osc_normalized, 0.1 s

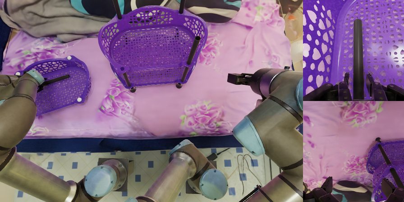R 373 -294 457, 50 -2 -87, 3 100 -1, 88. L 504 681 31, 35 -31 -89, -91 -33 -24, 34. Camera 121 1 1034, 27 3 -96, 2 -100 -3

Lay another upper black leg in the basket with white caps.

[0.000, 0.000, 0.000, 0.000, 0.000, 0.000, -1.00, 0.001, 0.002, 0.011, 0.000, 0.000, 0.000, 0.22]
